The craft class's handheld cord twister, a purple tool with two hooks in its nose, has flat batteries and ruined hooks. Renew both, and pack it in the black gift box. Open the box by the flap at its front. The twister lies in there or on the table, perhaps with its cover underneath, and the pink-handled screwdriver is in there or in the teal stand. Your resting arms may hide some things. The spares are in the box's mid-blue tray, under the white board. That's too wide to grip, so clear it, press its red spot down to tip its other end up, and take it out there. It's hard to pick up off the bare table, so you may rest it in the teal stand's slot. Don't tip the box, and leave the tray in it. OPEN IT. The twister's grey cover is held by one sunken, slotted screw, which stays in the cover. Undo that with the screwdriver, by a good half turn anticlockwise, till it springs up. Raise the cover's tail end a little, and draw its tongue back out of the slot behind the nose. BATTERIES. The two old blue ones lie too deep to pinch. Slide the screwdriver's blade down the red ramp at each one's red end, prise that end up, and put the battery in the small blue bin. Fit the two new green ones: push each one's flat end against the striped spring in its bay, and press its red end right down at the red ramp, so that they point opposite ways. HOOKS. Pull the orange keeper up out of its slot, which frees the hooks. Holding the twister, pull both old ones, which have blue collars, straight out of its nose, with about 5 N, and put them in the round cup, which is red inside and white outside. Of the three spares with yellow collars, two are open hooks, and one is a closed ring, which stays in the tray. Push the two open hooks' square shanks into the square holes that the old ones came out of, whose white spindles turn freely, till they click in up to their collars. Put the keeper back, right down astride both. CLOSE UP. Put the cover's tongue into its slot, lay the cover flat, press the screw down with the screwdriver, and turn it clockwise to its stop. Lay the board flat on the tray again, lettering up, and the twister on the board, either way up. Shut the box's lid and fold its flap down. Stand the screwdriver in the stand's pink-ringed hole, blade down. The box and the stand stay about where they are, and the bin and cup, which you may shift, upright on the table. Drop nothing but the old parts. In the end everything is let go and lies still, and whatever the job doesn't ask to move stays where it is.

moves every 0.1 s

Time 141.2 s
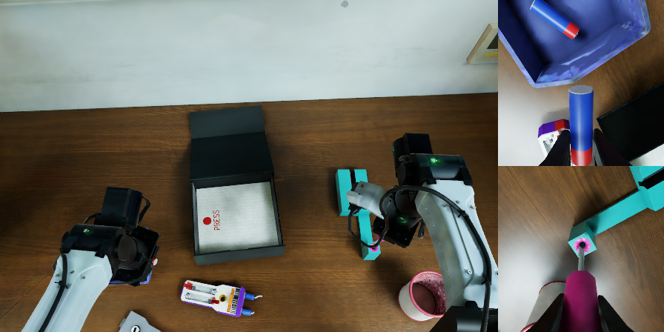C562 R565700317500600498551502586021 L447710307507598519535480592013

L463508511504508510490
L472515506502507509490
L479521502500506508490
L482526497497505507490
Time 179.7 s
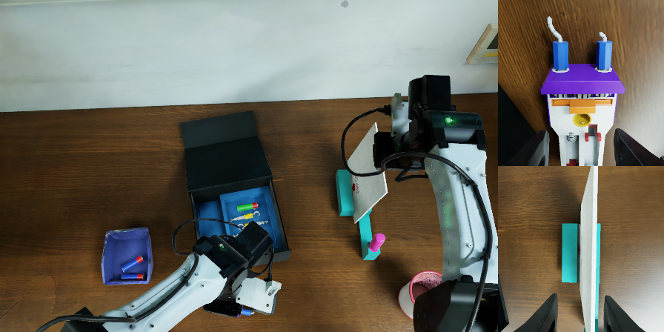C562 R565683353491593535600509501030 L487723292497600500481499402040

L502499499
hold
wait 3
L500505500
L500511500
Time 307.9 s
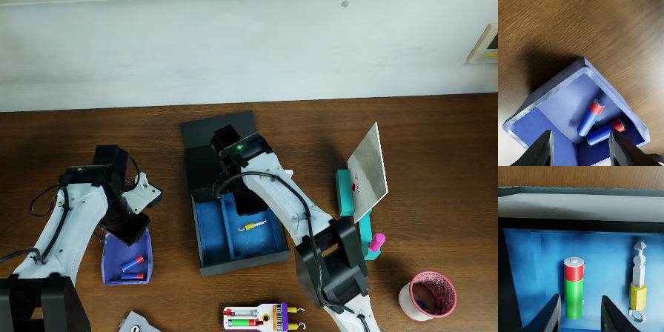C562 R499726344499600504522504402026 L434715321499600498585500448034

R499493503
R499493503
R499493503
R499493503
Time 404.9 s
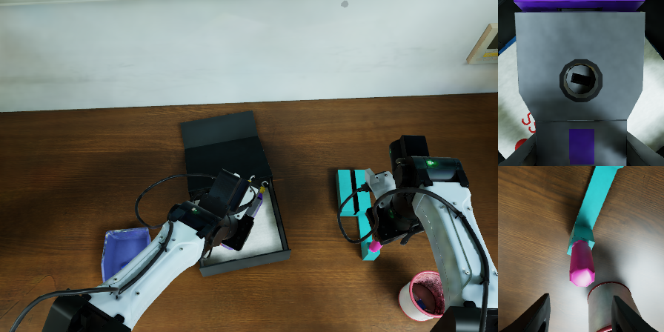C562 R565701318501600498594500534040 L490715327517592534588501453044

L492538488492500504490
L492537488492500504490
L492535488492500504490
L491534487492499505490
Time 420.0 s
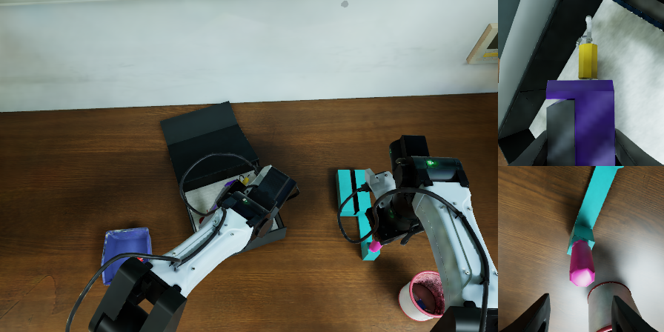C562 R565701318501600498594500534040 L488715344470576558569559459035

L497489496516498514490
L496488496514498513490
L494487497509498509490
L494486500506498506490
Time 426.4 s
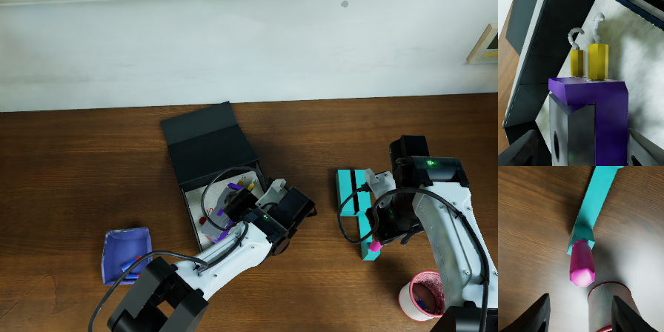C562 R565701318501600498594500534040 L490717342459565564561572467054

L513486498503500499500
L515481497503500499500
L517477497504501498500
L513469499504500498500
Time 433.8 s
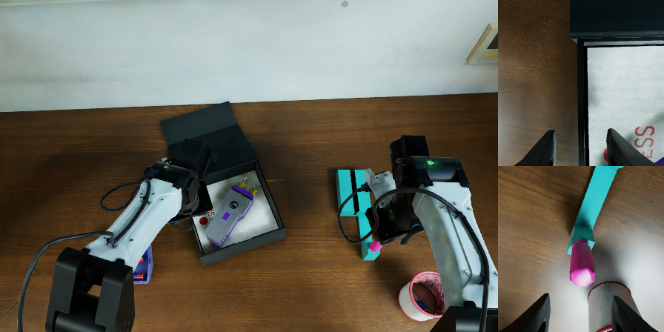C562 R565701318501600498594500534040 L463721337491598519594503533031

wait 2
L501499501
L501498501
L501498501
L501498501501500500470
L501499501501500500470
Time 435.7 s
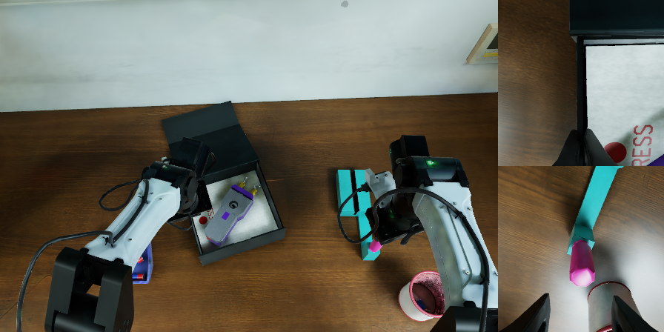C562 R565701318501600498594500534040 L463721338493598520595501531003

L508499501500517501498
L509499500500516501498
L509499499500516501498
L509499498500515501498
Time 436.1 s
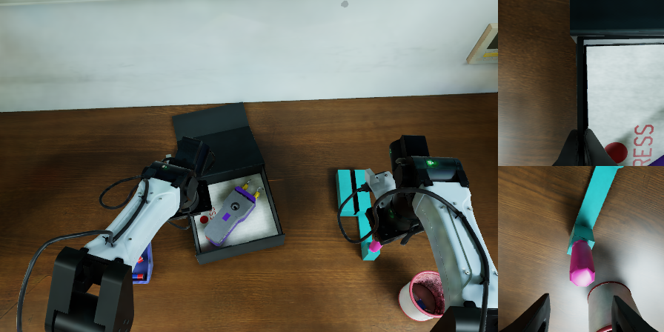C562 R565701318501600498594500534040 L464721339494598521597501522003

L510499498499515501498
L510499497499515501498
L509499497499513501498
L509499497499512501498
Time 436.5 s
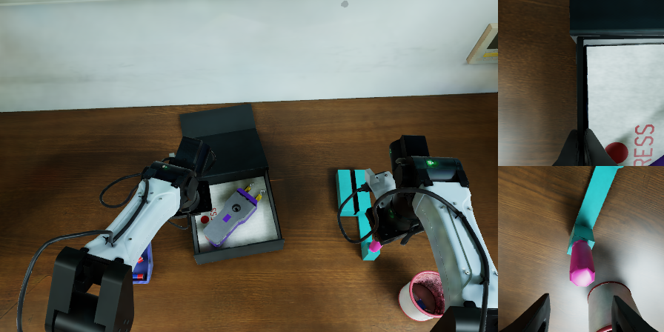C562 R565701318501600498594500534040 L464721340495598521599501517003

L508499496499510501498
L508499496499510501498
L508499496499509501498
L507499497499508501498
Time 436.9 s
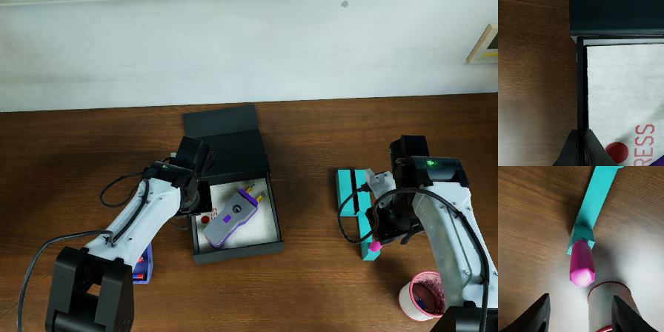C562 R565701318501600498594500534040 L464721340496598521599501515003

L507499497499507501498
L506499498500505500498
L504499498500503500498
L502500498
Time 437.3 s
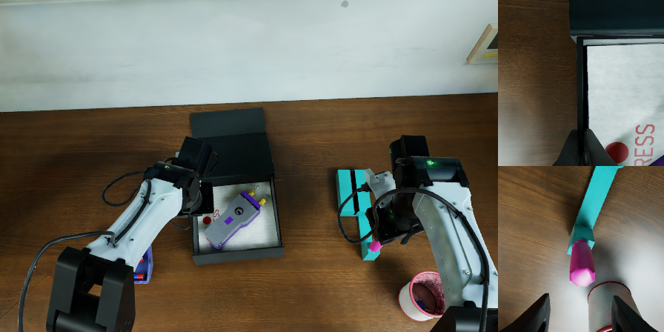C562 R565701318501600498594500534040 L466721340496598522600502509003

L501500498
hold
hold
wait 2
L500500499500499500528
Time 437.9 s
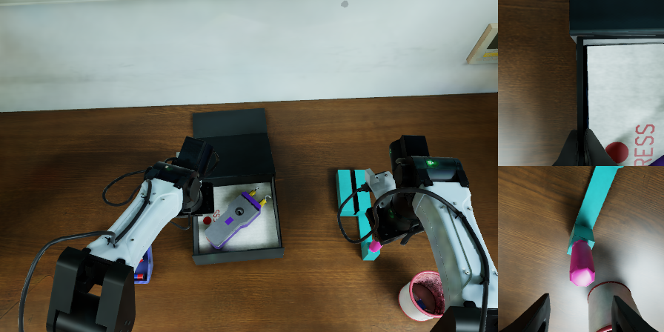C562 R565701318501600498594500534040 L466721339496598521600502507007

L500500499500499500528
L498500500500497499518
L490500503500493498500
L490500503500493498500
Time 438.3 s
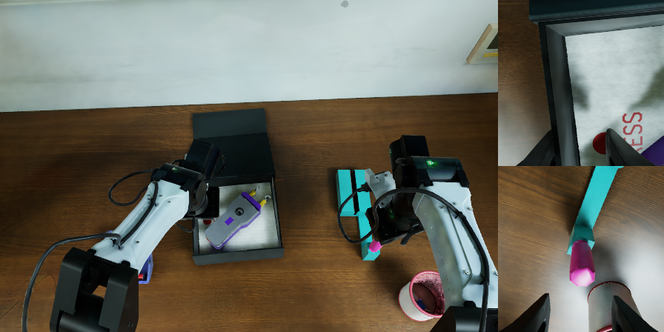C562 R565701318501600498594500534040 L468721338496598521600503502029

L491500503501493499500
L496490506503494498500
L501480510506496497500
L502457510507498497500
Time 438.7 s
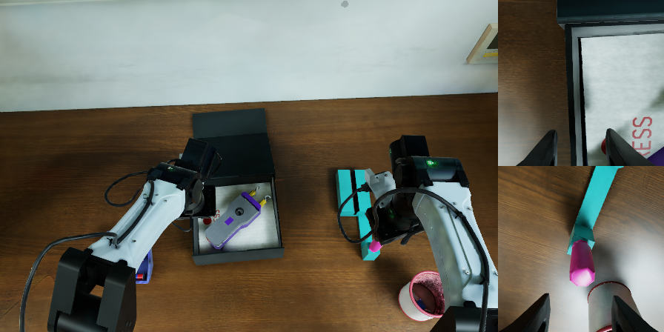C562 R565701318501600498594500534040 L467721338496598521600503506029

L501434509507498497500
L498438522509491488513
L496453536512483478513
L490477540510477470506
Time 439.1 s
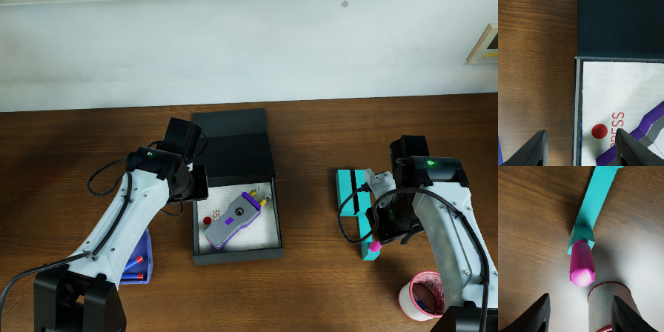C562 R565701318501600498594500534040 L464706344505596528598490517042

L491491540507475465500
L496496540506476461500
L498503537504478458500
L498514535501481456500
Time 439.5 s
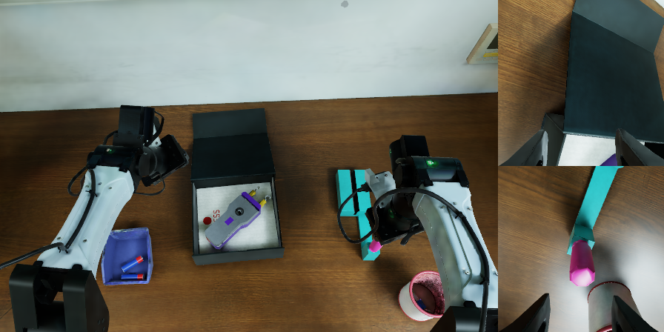C562 R565701318501600498594500534040 L459700361529582549580451535042

L498522535499483454500
L497530537497487453500
L498532538496490452500
L501546529495495458500
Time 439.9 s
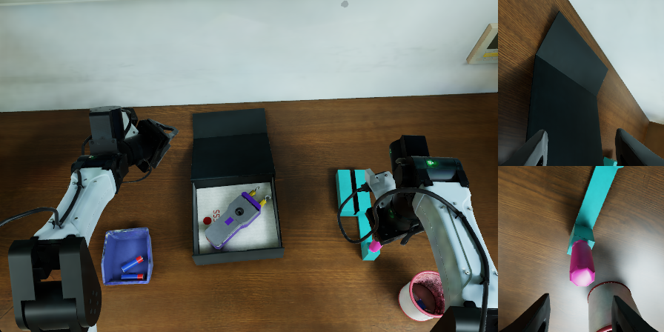C562 R565701318501600498594500534040 L454704378551557565544418537042

L504560520493498465500
L512574505490501477500
L517582496490502486500
L514560492492503492500
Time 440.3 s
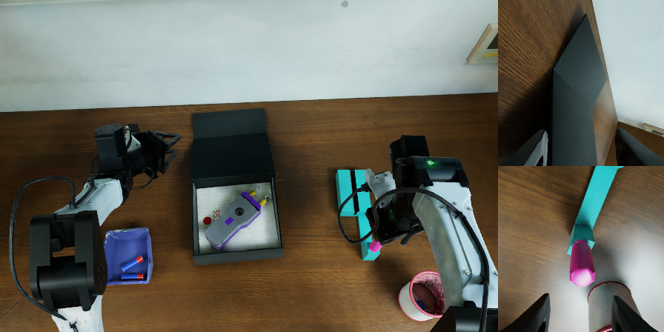C562 R565701318501600498594500534040 L455723383560546565524412540042

L510536493494502495500
L508515496497502497500
L507508499499502498500
L507510498498502498500
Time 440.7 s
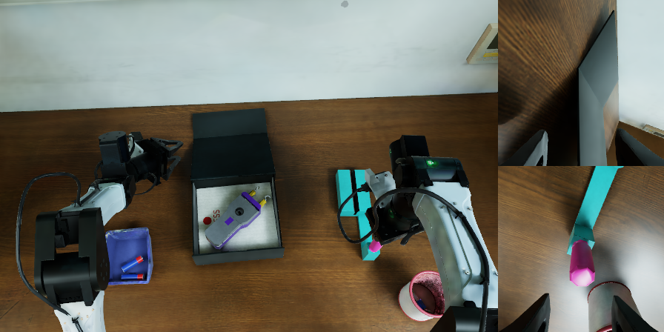C562 R565701318501600498594500534040 L456727382561546564521412543042

L507510498498503499500
L506510498
L505508499
L504504501
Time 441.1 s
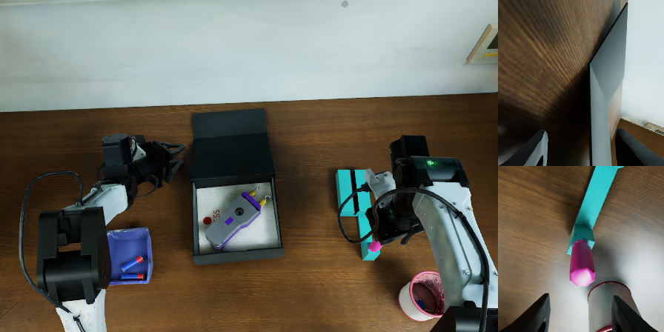C562 R565701318501600498594500534040 L457729381563547562521413545042

L502499502
L500496503
L499496503
L499497503
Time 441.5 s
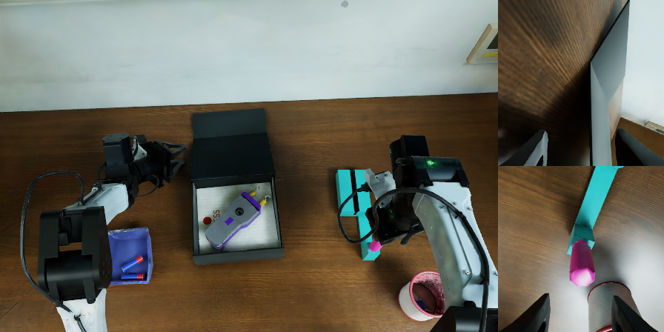C562 R565701318501600498594500534040 L457729381563547561521413545042

L499498501
hold
hold
hold
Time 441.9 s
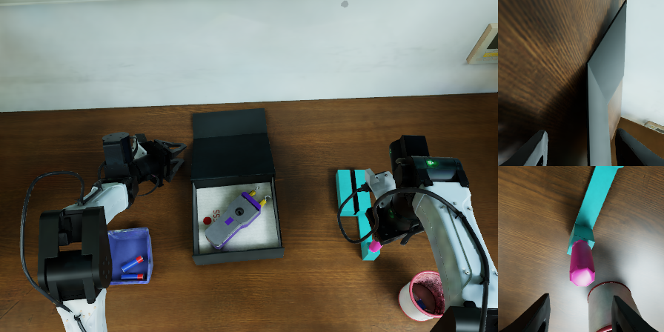C562 R565701318501600498594500534040 L457729381563547562522413544042

L511501501
L523501502
L533502503
L536504504
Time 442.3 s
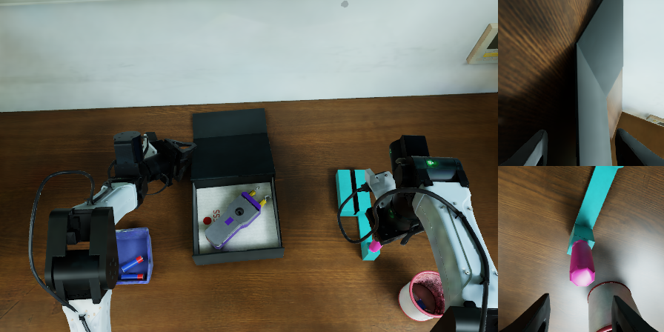C562 R565701318501600498594500534040 L466728381566546560524412541042

L522498517504499501481
L507490530509500502481
L498475530518505505493
L496467522524511508500
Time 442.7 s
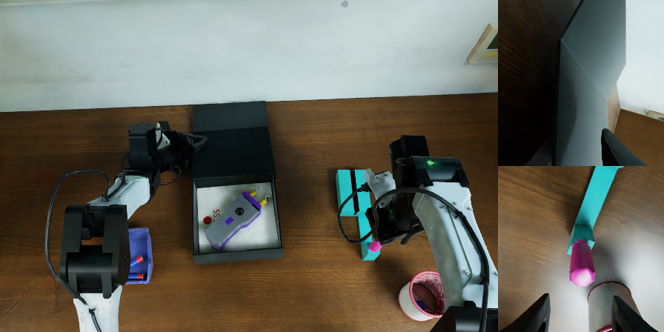C562 R565701318501600498594500534040 L471726387567542561526410534024

L496458512529516511500
L495454508532519512500
L495453499533520513500
L495450494534521513500
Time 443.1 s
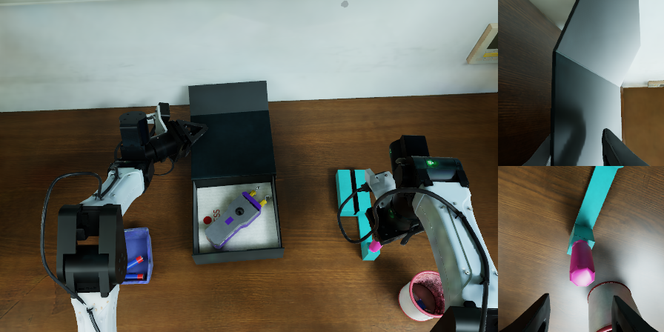C562 R565701318501600498594500534040 L471716390575533558540409500025

L496447486535521513500
L497438482538522514500
L498431477540522514500
L499427472542522515500
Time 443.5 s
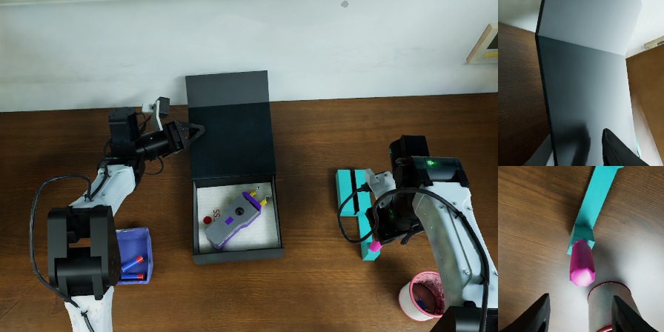C562 R565701318501600498594500534040 L470708386582528550548419466025

L501433466541522516500
L502443462540521517500
L502452460540520518500
L502457459541519519500
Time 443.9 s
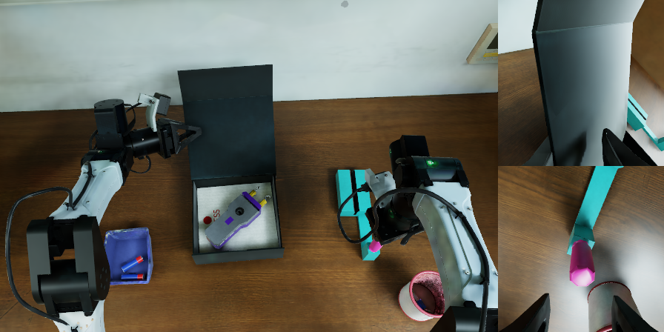C562 R565701318501600498594500534040 L471695376586528542550444434025

L503462458541518520500
L502466459541517521500
L502471459541517521500
L501474460542517521500
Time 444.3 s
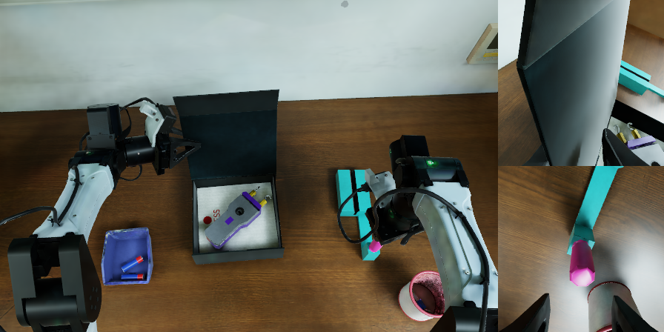C562 R565701318501600498594500534040 L471689364587533536544478413025

L501478456542516521495
L501482453541515521495
L501488449541514521494
L504490446541514520500
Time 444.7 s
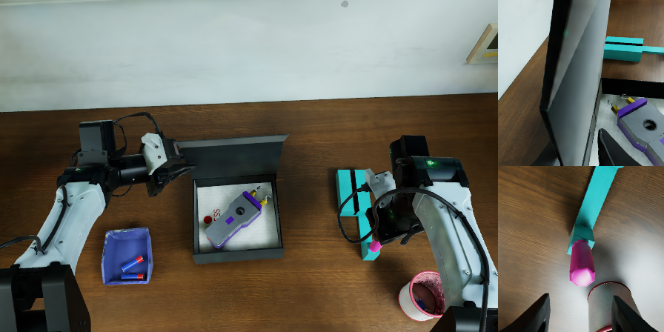C562 R565701318501600498594500534040 L471686350586537535530519407019

L505501447541515517500
L507509449540517514500
L507521452539516512500
L507528454538516511500
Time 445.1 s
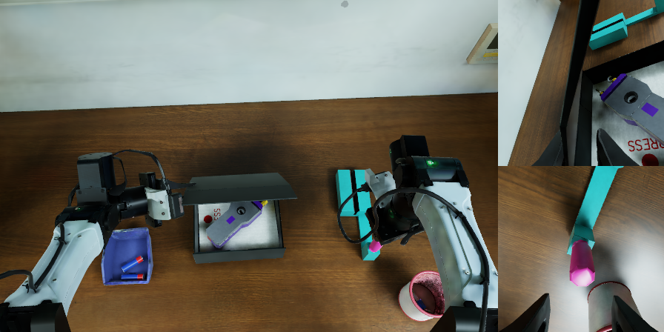C562 R565701318501600498594500534040 L472691336586535538511559420018

L507535457536513512505
L506539460535511512505
L506546466532507514509
L504551472529504516506
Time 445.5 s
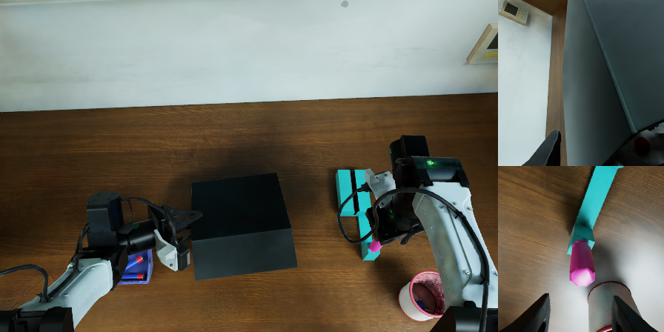C562 R565701318501600498594500534040 L475703326586531542494586449026

L502536481518501512500
L501525487506500507500
L500511492501499503500
L500506494
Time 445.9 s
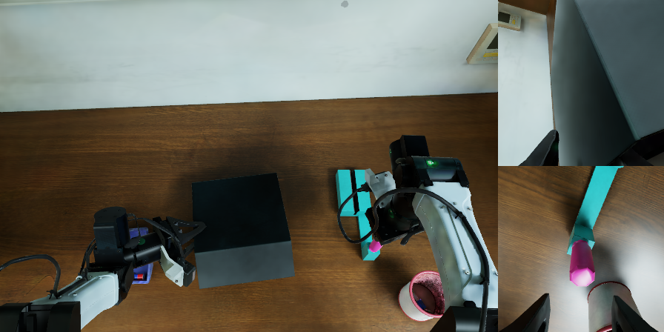C562 R565701318501600498594500534040 L475709324584532544487591460028

L500506494
L500506494
L500505495
L500502496
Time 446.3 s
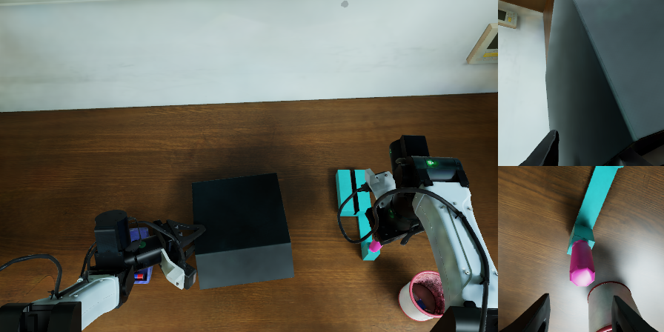C562 R565701318501600498594500534040 L475710323583533545486590459028

L501499498
L501498498
L501497499
L501497499
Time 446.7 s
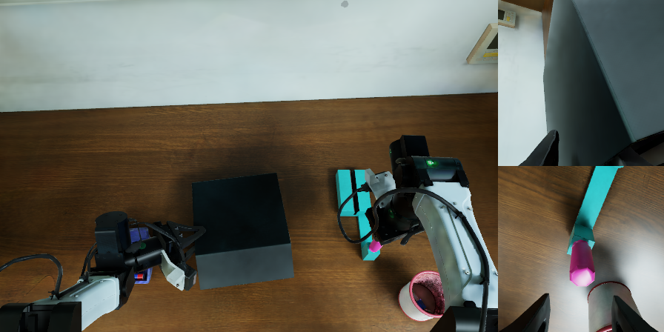C562 R565701318501600498594500534040 L475711322583534545486590458028

L501497500
L501497500
L501497500
L500497500
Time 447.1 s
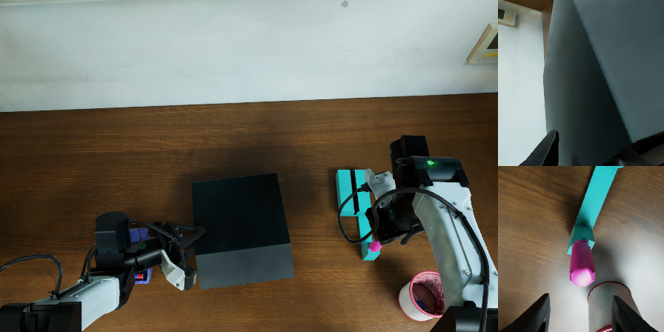C562 R565701318501600498594500534040 L475711322583534545486590458028

L500497500
L500498500
hold
hold
hold
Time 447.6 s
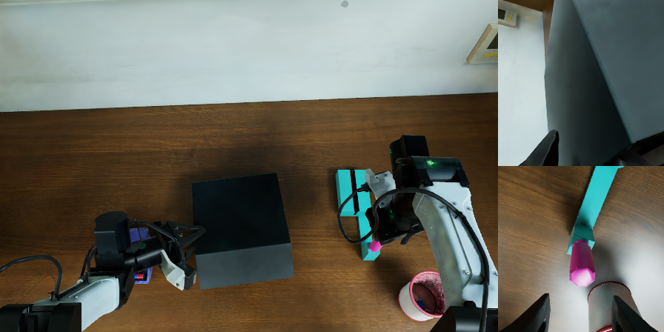C562 R565701318501600498594500534040 L475711322583534545486590458028

R479493495502502498460 L492501499501500500500
R457487490504504496460 L484502499500498501500
R440491486507506496484 L478504499
R437497482509509496500 L473505500502497502500
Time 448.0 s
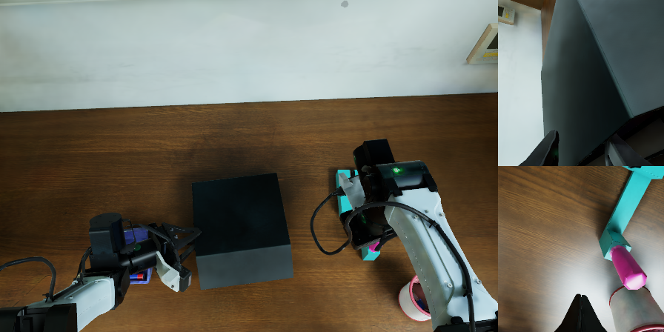C562 R551700315502600501593497536000 L471711322582534545487589455028

R440505482510512497500 L475501501500497500500
R441509484511513498500 L479499501496498498500
R442510484511514499500 L485493502490500495500
R442508485512514501500 L488486506488501493500
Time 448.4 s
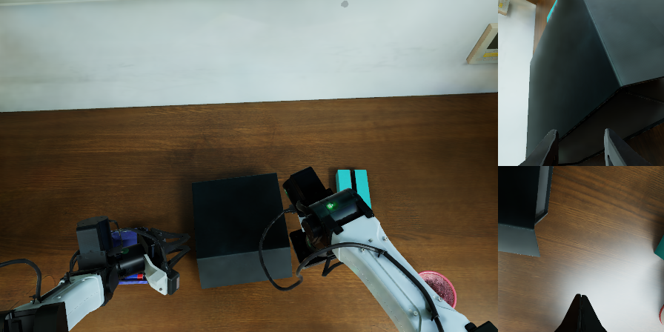C562 R528704309504599510595493531000 L466713319583537541492582443028

R442508486512515503500 L488482510488501492500
R442509486512515504500 L488483509487501491500
R443514486511515505500 L489485508487500490500
R444522486509514505500 L489488508486500490500
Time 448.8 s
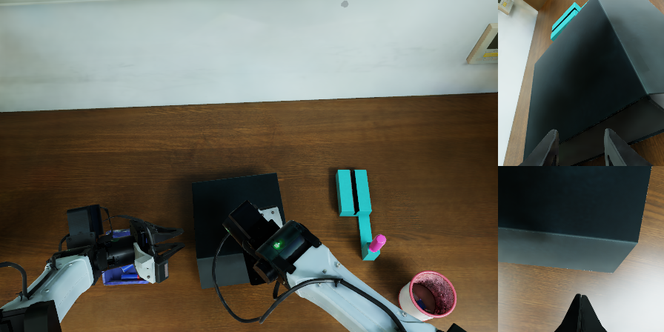C562 R506705305497597523597497523000 L464707319588535534500569428028

R457534488506513504500 L489491507484500489500
R468540491504511502500 L489490508484501489500
R487541497505509500500 L488490508481500488500
R497540501506507499500 L488490509480499488500
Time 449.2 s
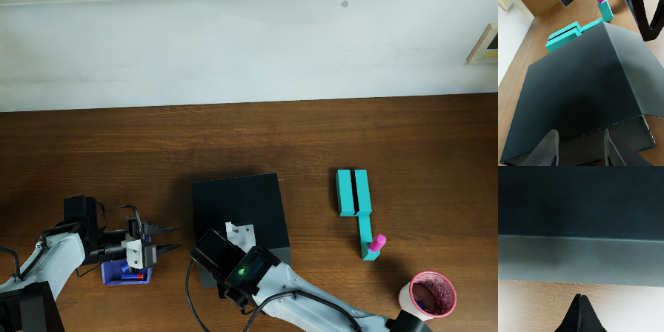C562 R494716302493595529599503516000 L463703318592530524508546411028

R505536505509505498500 L490495510489498492500
R506533509512503497500 L492499510498498496500
R506529513514502496500 L493502507
R506526516516502496500 L493503507
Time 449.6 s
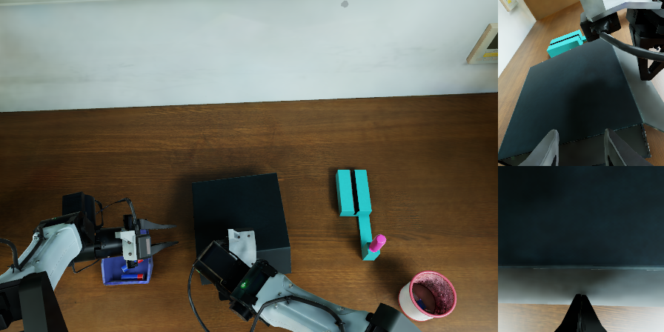C562 R492725307490591541599505513000 L462702319593527523511540409028

R507521518517502496500 L493504507
R508518518517501495500 L493504507
R509513514512500493500 L495504505
R509510511507500492500 L497502503
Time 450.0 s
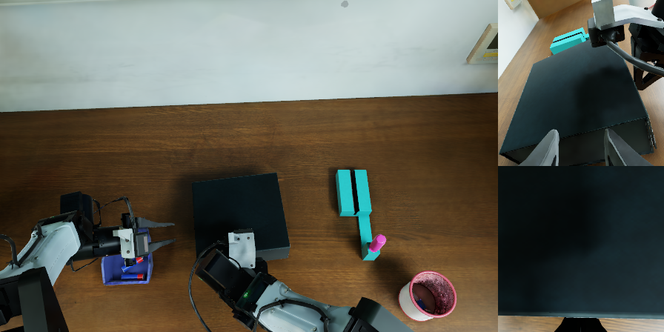C562 R492729311489584552599504514000 L461703320593527524512540409028

R508505510505501494500 L499501501
R507503509505502495500
R507501509505502496500
R507501509505502496500
R507501509505502496500
